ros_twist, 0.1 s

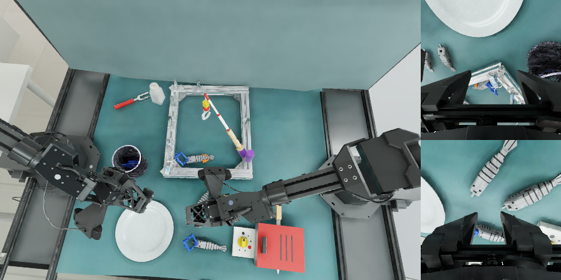R -138 -10 49, -6 22 -97, 14 -96 -23, 36. L -80 184 126, 14 -24 -96, 50 85 -14, 71. Camera -175 -21 802, 36 2 -93, 7 -100 1

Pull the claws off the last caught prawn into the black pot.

right_twist: {linear: {x: -0.041, y: -0.020, z: -0.001}, angular: {x: 0.22, y: -0.38, z: 0.60}}
right_gripper: {position: 0.036}
left_twist: {linear: {x: -0.082, y: -0.052, z: -0.029}, angular: {x: -0.15, y: -0.21, z: -0.69}}
left_gripper: {position: 0.071}
